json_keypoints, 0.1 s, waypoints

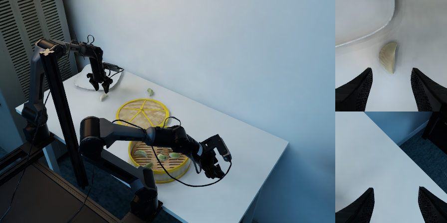R 186 -459 164, 48 -42 -77, -66 -75 1, 57. L 383 307 62, 5 1 -100, 17 -99 0, 51. Camera -473 -721 978, 63 45 -63, 58 -81 0
{"right": {"points": [128.7, -407.8, 255.9, 211.5, -429.8, 163.5, 161.1, -487.7, 164.1]}, "left": {"points": [377.1, 306.0, 181.8, 389.6, 271.6, 62.1, 377.3, 342.0, 61.9]}}

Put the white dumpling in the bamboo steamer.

{"right": {"points": [129.2, -407.3, 255.0, 212.2, -429.4, 162.8, 161.5, -487.3, 163.1]}, "left": {"points": [382.8, 315.2, 156.8, 390.8, 280.6, 36.6, 386.6, 352.8, 37.3]}}
